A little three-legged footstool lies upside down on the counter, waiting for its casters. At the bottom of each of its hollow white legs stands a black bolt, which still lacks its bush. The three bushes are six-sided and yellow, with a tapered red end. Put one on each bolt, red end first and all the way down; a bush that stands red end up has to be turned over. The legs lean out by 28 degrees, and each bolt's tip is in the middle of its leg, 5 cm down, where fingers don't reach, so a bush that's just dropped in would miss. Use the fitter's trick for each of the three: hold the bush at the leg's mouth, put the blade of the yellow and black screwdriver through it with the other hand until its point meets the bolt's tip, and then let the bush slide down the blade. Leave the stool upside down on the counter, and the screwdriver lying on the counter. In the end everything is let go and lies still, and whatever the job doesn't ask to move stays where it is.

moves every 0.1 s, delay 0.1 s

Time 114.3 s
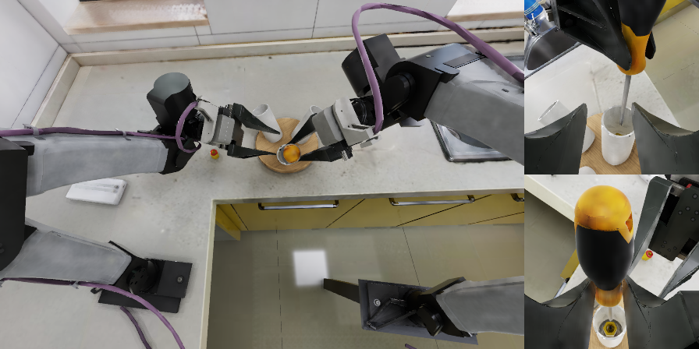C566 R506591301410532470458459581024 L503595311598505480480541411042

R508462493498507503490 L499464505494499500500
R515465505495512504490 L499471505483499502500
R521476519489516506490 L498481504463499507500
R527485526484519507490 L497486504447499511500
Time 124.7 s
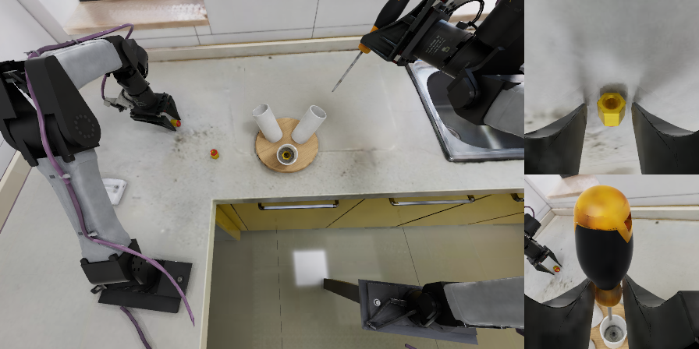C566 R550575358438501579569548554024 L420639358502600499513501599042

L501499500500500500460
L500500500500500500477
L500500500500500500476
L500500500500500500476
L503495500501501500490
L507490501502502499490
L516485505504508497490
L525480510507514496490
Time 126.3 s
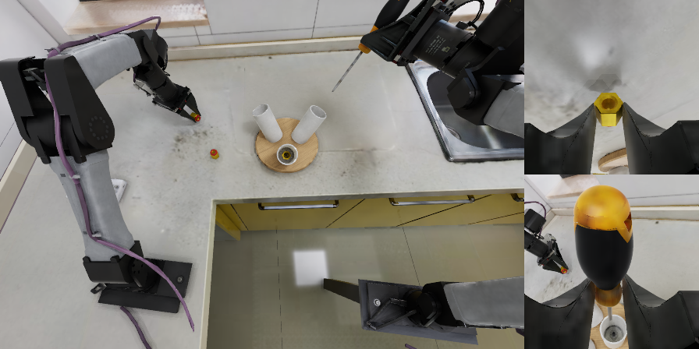C566 R550575358438501579569548554024 L440636362517598509552484584024

L545460515518527493490
L545459514519527493490
L545458513520527493490
L545458510519527493490
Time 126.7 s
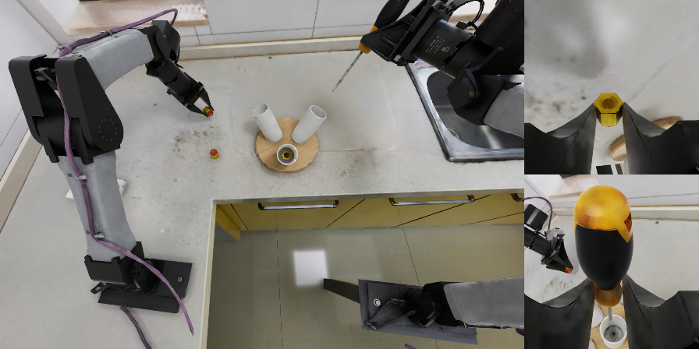C566 R550575358438501579569548554024 L451632364526595514570471566024

L545456509520527493490
L545454509521527493490
L545454507521526493490
L545451506521526493490
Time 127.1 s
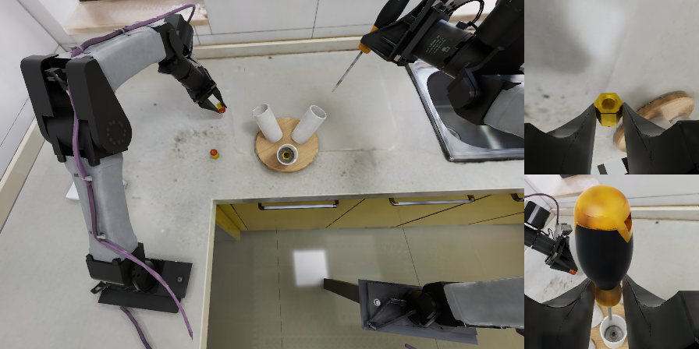C566 R550575358438501579569548554024 L462629365536592517581460543024

L545449505522526492490
L545448504523526492490
L545449502523526492490
L545447500523526492490
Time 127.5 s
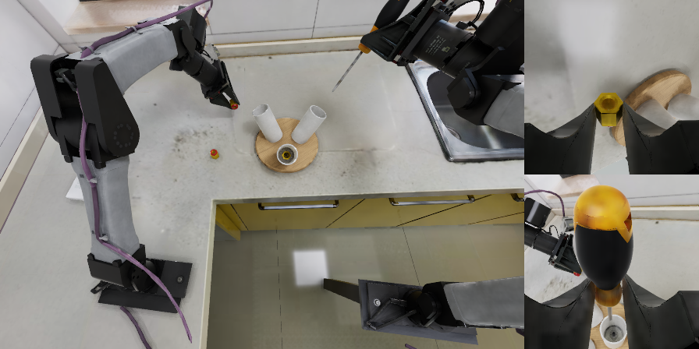C566 R550575358438501579569548554024 L473625365545587519586452517024

L546445499523526491490
L545444498524526491490
L545443497524526491490
L545443495524526491490
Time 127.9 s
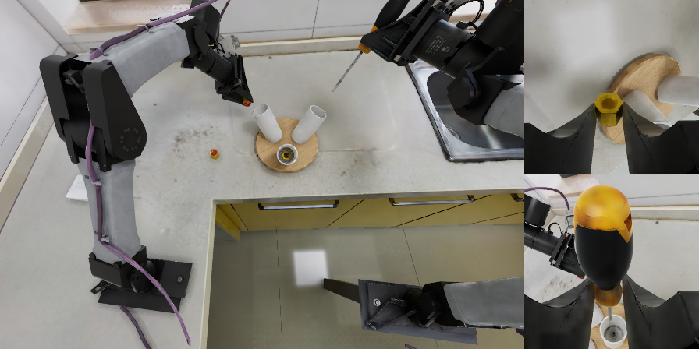C566 R550575358438501579569548554024 L484621364554582519584447489024

L545443494525526490490
L544444492525526490490
L543444489524525490490
L543444489525525490490
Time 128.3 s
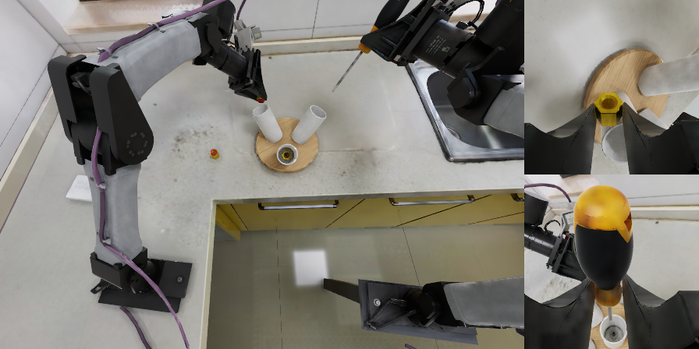C566 R550575358438501579569548554024 L495616362563575518575446462024

L544447488525525489490
L544451487525525488490
L543456485525525488490
L541461481524524489490
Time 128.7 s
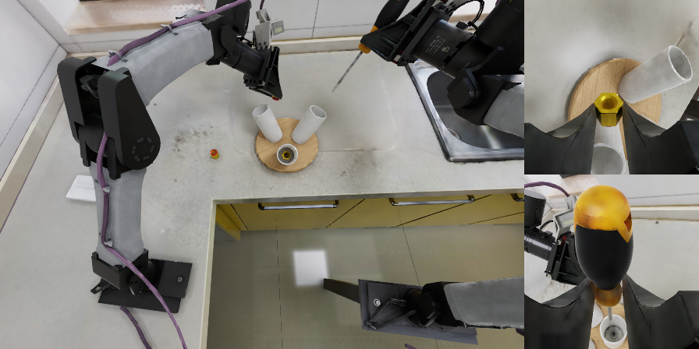C566 R550575358438501579569548554024 L507612361573567516559451436024

L539466477522524490490
L538470474521524490490
L537471473521524490490
L536471472521524490490
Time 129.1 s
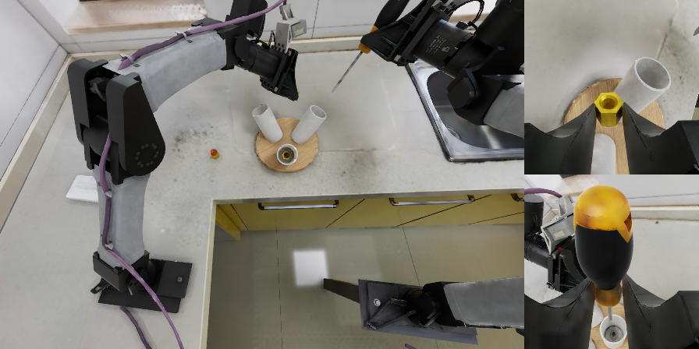C566 R550575358438501579569548554024 L518610357580558511540461417024

L536470472521523489490
L534470473520521489490
L526471477515516491490
L522474481511511493490
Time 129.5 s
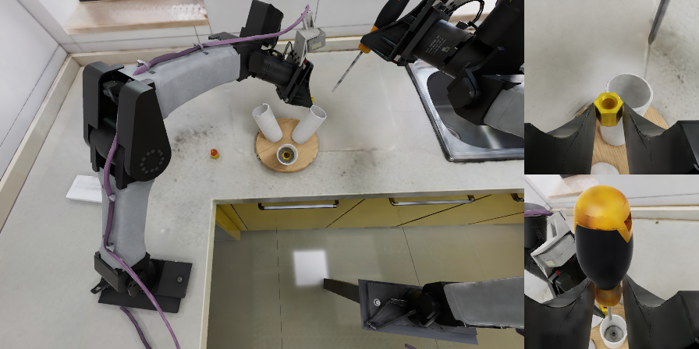C566 R550575358438501579569548554024 L527610352586551504521474406024

L522479483507509494490
L523482481505508495490
L524484480504508496490
L521487484503506496490
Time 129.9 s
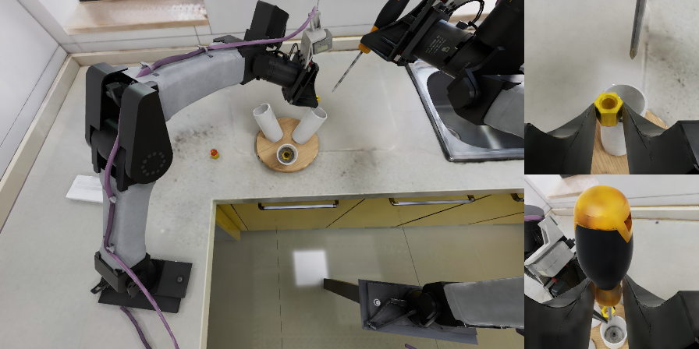C566 R550575358438501579569548554024 L531609351587549503515479403024

L514488490503505496490
L512491492502504497490
L513494492501503498490
L515496492501503498490
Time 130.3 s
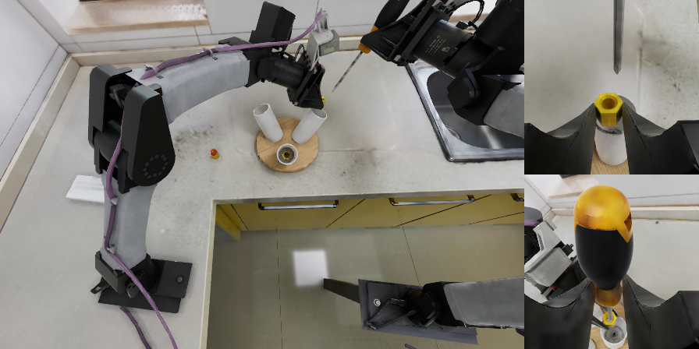C566 R550575358438501579569548554024 L533609349588547502513481403024

L516497492501503498490
L514497492501503498490
L511494494501502498490
L509492494
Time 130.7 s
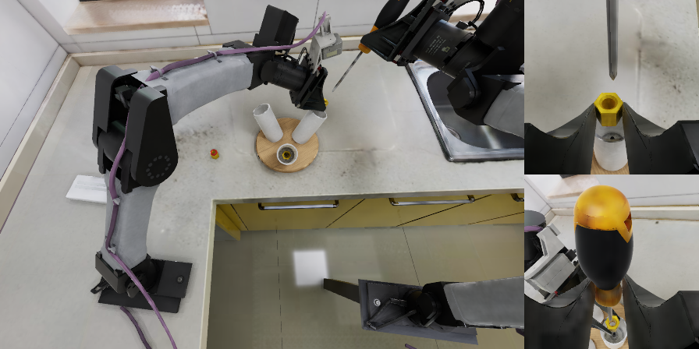C566 R550575358438501579569548554024 L535610349588547501511481402024

L509493494
L509493494
L508494495
L505494497
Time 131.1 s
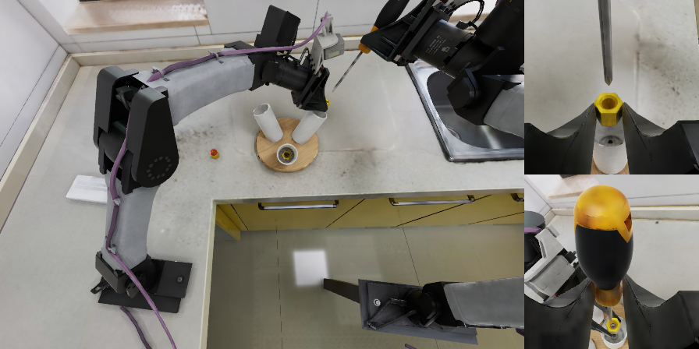C566 R550575358438501579569548554024 L536610348588547500510481402024

L503494500
L501494501
L501494501
L501495501
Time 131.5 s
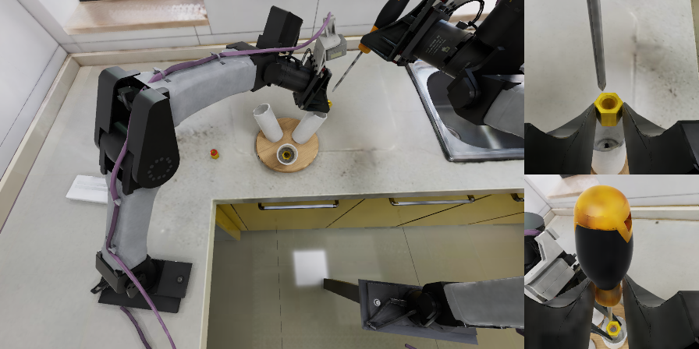C566 R550575358438501579569548554024 L537609347589546500510481402024

L501495501
L501496501
L500497500
hold
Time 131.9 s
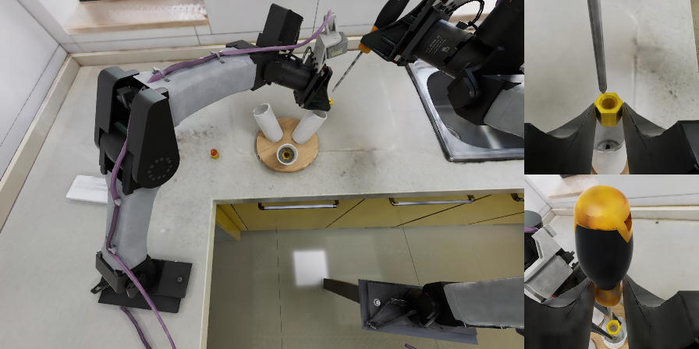C566 R550575358438501579569548554024 L537608347589546500510482402024

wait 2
R502501500501501500490 L498500501
R504502499 L496501503
R501507497 L495504503
R499513495 L494506502
R497516494 L495508501
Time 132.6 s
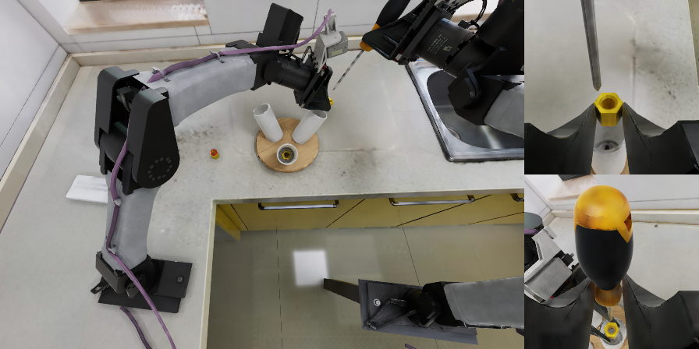C566 R551574358438499579569547555024 L537608347589545500509482402024

R496516494 L494510500
R496514496 L493511500
R496514496 L493513499
R496514496 L492513500
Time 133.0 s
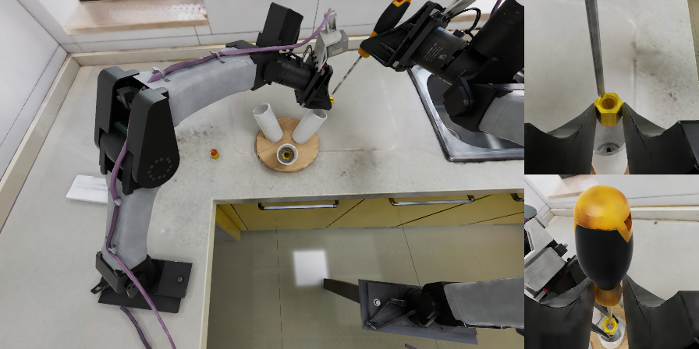C566 R551577357438499579569547555024 L538607347590544500508482402024

R495515496 L492513500
R494515496 L493512500
R494513497 L493511500
R494511497 L493512500
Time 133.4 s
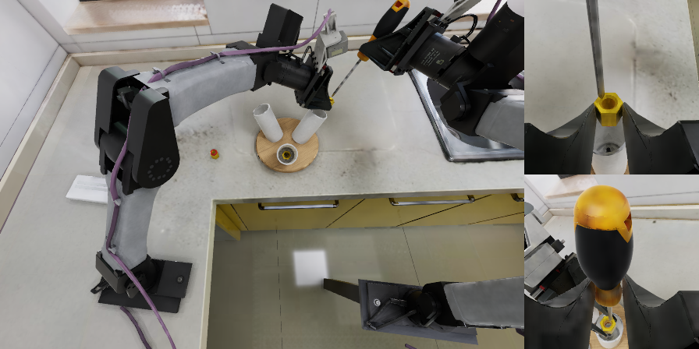C566 R551579357439499579570547554024 L538608347590544500508482402024

R494510497 L493509501
R494510497 L494505502
R494510497 L496501503
R494510497 L498499502
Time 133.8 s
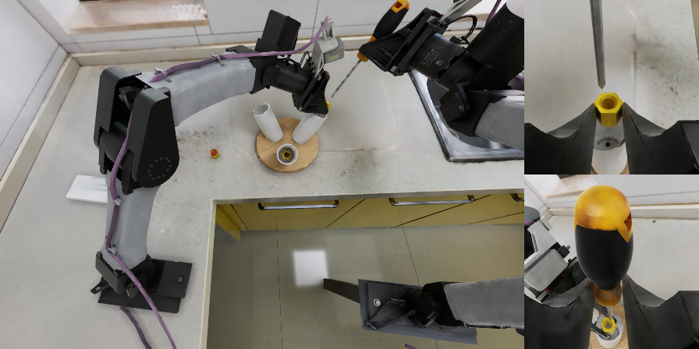C566 R551579356439499579570547554024 L536611347589546499509481402024

R495508498
R497504499 L501498499
R499502500
hold
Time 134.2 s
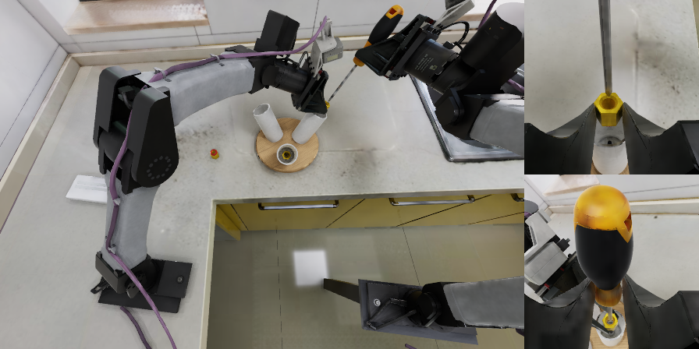C566 R550581356439500579570548554024 L536611347589546499509481402024

L501498500
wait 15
R499501500
R498504499
R496507499
R497506499
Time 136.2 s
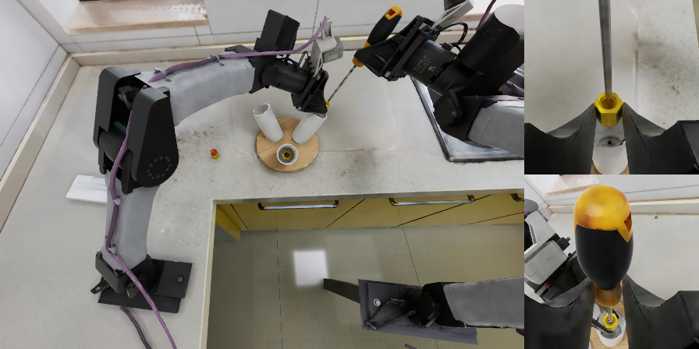C566 R549582355439500579570547554024 L536611347589546500509481402024

R498507500
R499508501
R498509501
R498510501
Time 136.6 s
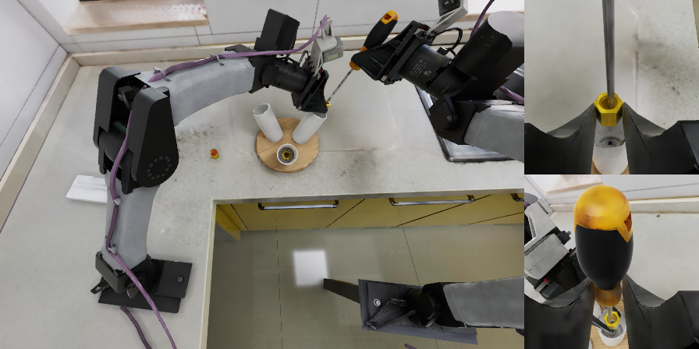C566 R548583355438499579569547555024 L536610348589546500509482402024

R498512501
R498513501
R497514501
R496515501
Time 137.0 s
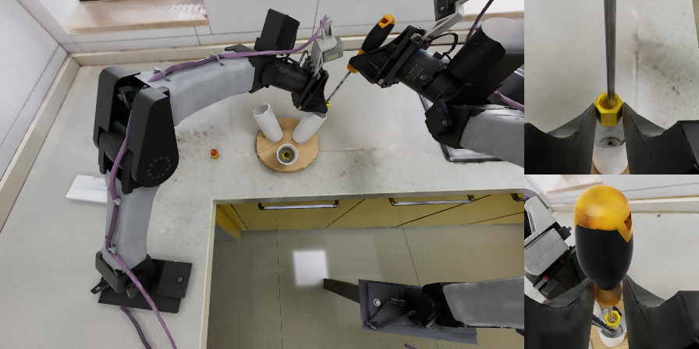C566 R547584354439499579570546555024 L536610348589546500509482402024

R497516501
R496516501
R496516501
R497515501
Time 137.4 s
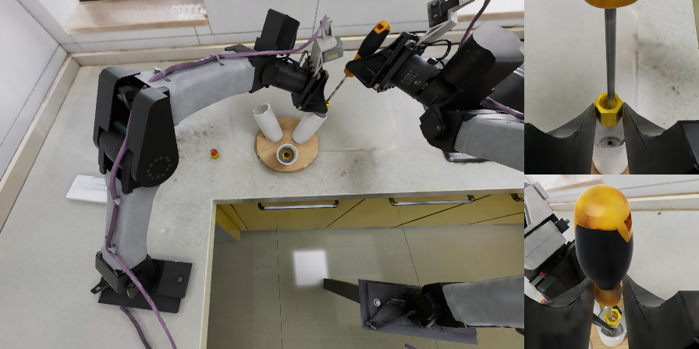C566 R546586354439499579570546555024 L536611348589546500509482402024

R497515501
R496515501
R496515501
R496516500
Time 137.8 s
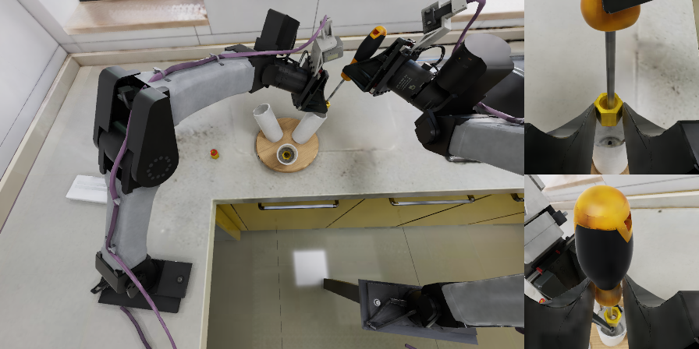C566 R545589353439499579570546555024 L536611348589546500509482402024

R496516500
R496515500
R496516501
R496516500
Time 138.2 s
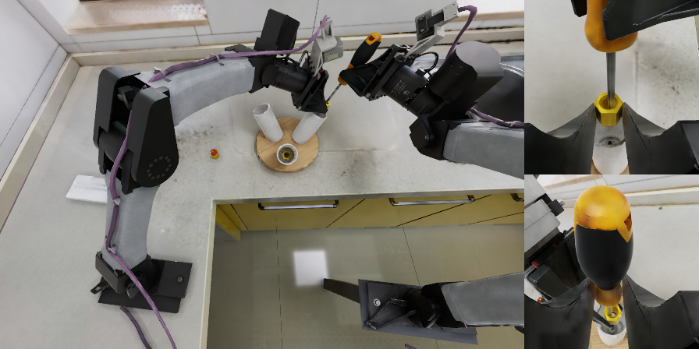C566 R543591353439499579570546555024 L536611348589546500509481402024

R496516500
R496515500
R496515500
R496515500
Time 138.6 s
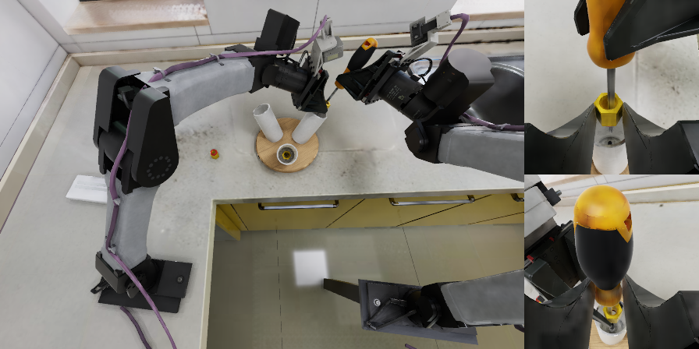C566 R542593352439499579570546555024 L536611348589546500509481402024

R496516500
R495516500
R496515500
R496514500
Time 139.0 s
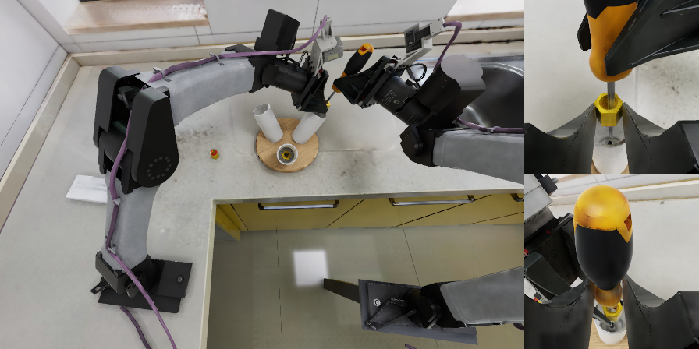C566 R541596352439499579570546555024 L536611348589546500509481402024

R497513500
R497511501
R498510501
R499509501
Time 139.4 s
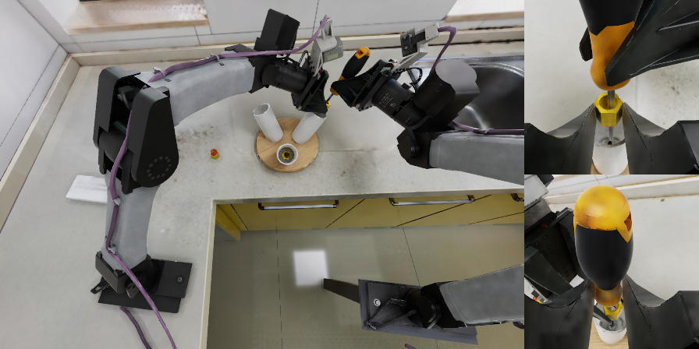C566 R540597351439499579570546555024 L536611348589546500509481402024

R499508501
R499508501
R499507501
R500504501
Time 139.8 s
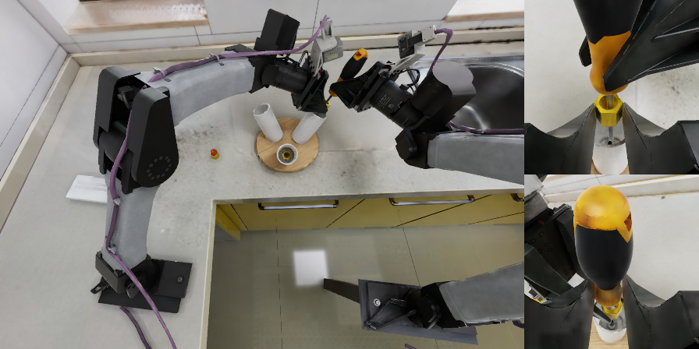C566 R540599352439500579570547554024 L536611348589546500509481402024

hold
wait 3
R500501501
R500502500
R499503500
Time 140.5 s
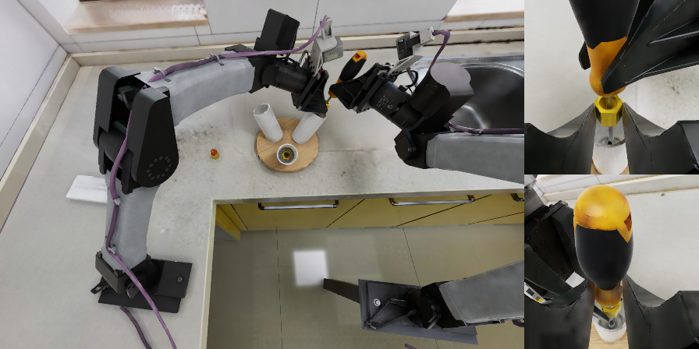C566 R540600352439500579570547554024 L536611348589546500509481402024

R498503500
R498504499
R498504499
R499503499
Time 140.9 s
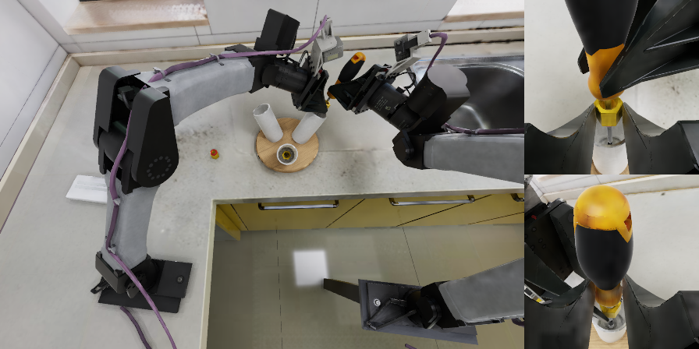C566 R539600352439500579570547554024 L536611348589546500509481402024

R499503499
R499503499
R499503499 L500500500500499500514
R499503499 L500500500500499500514
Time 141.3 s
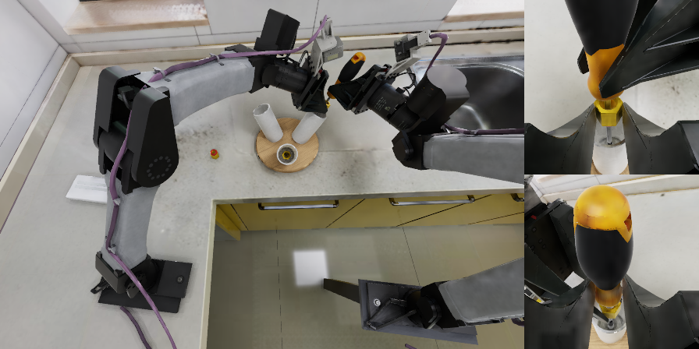C566 R539600352439500579570547554024 L536611348589546500509482402025

R499503499 L499500500500499500512
R499503499 L499501499
R499503499 L499501498
R499503499 L498501498
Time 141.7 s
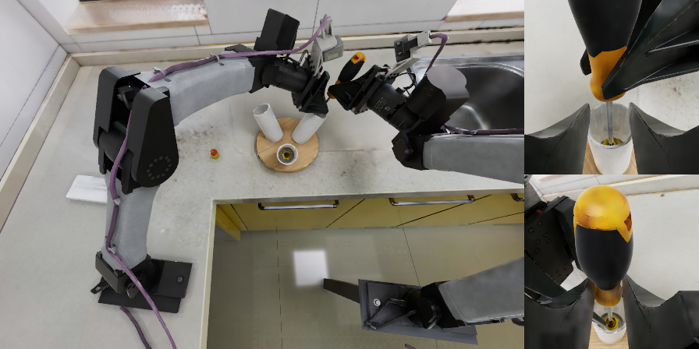C566 R539600352439500579570547554024 L536610348589545500510482402037

R499503499 L498502498
R499502499 L498502497
R501501500 L499500498
R503500500 L499498499
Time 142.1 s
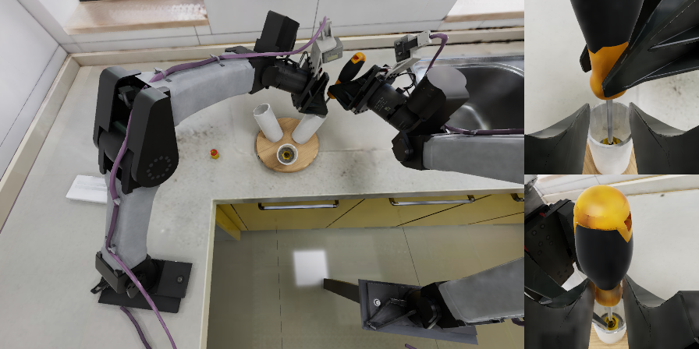C566 R539600352439499579570547554024 L536611348589546500510481402037

R503499501 L500496500
R504498501 L500497499
R504498501 L500497500
R504498501
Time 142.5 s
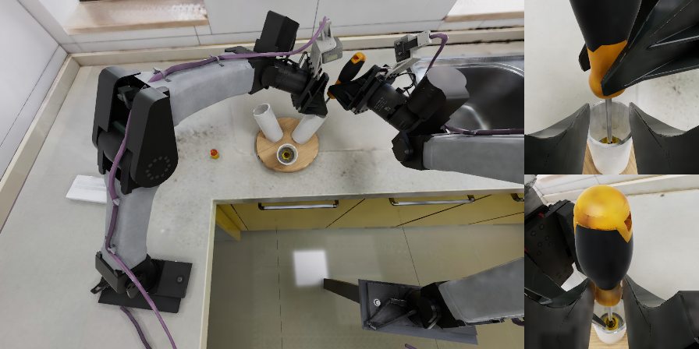C566 R539600352439499579570547554024 L536611348589546500510481402037

R504498501
R504498501
R504498501
R503497501
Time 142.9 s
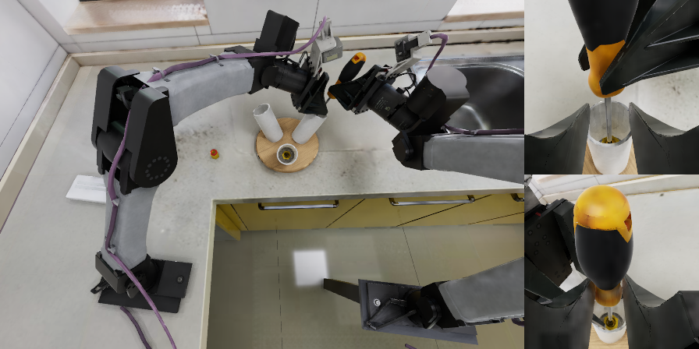C566 R540601352440500580570548553024 L536611348589546500510481402037

R502497501
R500496500
R500491501504500500490
R501491502504501500490
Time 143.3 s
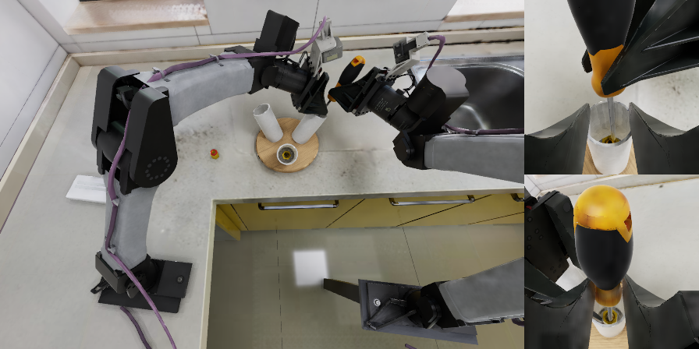C566 R540602351439503579570549552024 L536611348589546500510481402037

R501491502504501500490
R501494502
R501495502
R501496502
